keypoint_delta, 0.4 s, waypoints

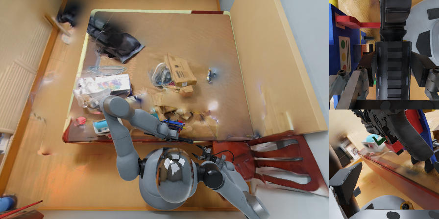R 262 1227 61, -86 12 49, 48 50 72, 98. L 72 1161 148, 29 95 -4, -21 2 -98, 45. Camera 1454, 1 95 32, 100 -1 0

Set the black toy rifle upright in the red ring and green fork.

R500500500 L499508501510500544492501456
